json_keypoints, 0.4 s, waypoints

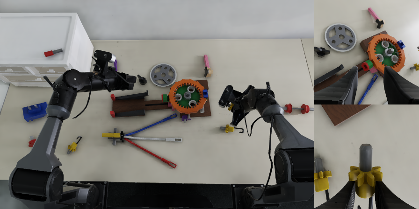R 329 -266 98, 21 6 -98, 87 -46 16, 21. L 364 135 287, 43 -60 -68, -47 -79 40, 28. Camera -11 4 989, 37 5 -93, 2 -100 -4
{"right": {"points": [303.1, -272.5, 215.3, 310.7, -256.1, 94.9, 346.7, -275.1, 101.6]}, "left": {"points": [312.5, 206.9, 368.6, 352.8, 116.2, 297.0, 375.3, 154.3, 277.7]}}

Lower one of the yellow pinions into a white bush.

{"right": {"points": [336.3, -191.6, 290.6, 383.3, -134.6, 195.6, 399.3, -146.2, 198.7]}, "left": {"points": [385.0, 104.3, 353.3, 394.0, -13.0, 319.5, 428.7, 6.9, 293.5]}}
